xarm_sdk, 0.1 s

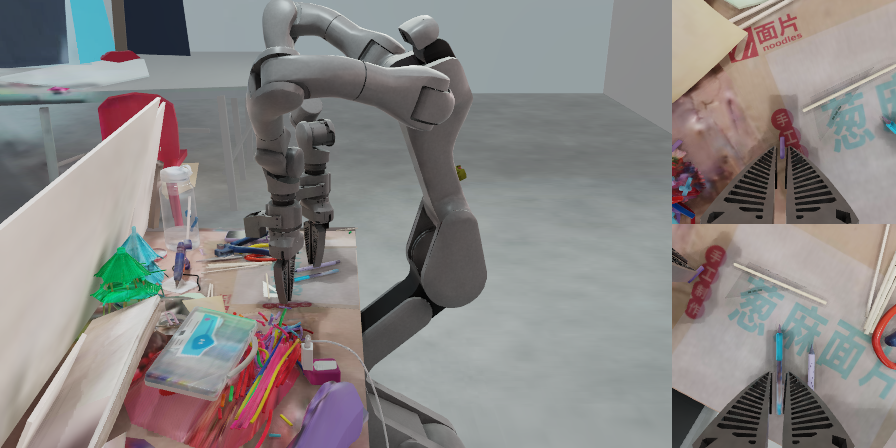R 70 -153 47, 1 2 -100, 37 -93 -1, 17. L 160 23 31, 0 1 -100, -46 -89 0, 12. Base. Camera 273 1745 845, -13 -93 -34, -99 14 0
right.set_servo_cartesian([70.4, -153.0, 46.9, -179.3, -0.8, 21.5])
right.set_gripper_position(123)
left.set_servo_cartesian([160.1, 23.2, 30.8, -179.7, 0.3, -27.2])
left.set_gripper_position(84)
base.move(0.0, 0.0, 0.0)

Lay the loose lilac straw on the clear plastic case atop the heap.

right.set_servo_cartesian([70.2, -153.2, 47.1, -179.3, -0.8, 21.5])
right.set_gripper_position(134)
left.set_servo_cartesian([160.6, 23.1, 26.8, -179.8, 0.4, -26.9])
left.set_gripper_position(94)
base.move(-0.2, 0.1, 0.0)
